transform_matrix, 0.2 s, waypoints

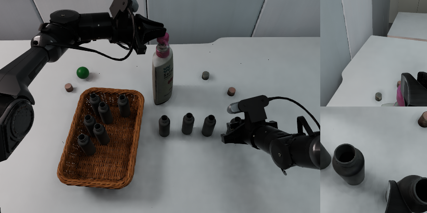R 351 -201 70, 66 20 -72, 28 -96 -1, 30. L 503 8 275, 33 -90 -28, -94 -34 0, 9. Camera 3 2 696, 55 1 -84, 0 -100 -1
right matrix: 0.695 0.280 0.662 0.351 0.197 -0.960 0.199 -0.201 0.691 -0.007 -0.723 0.070; gripper: 0.030
left matrix: 0.095 -0.940 0.328 0.503 -0.263 -0.341 -0.902 0.008 0.960 0.000 -0.280 0.275; gripper: 0.009

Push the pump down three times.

right matrix: 0.711 0.263 0.653 0.358 0.160 -0.964 0.214 -0.192 0.685 -0.048 -0.727 0.129; gripper: 0.020
left matrix: 0.094 -0.940 0.328 0.503 -0.260 -0.341 -0.903 0.008 0.961 0.000 -0.277 0.275
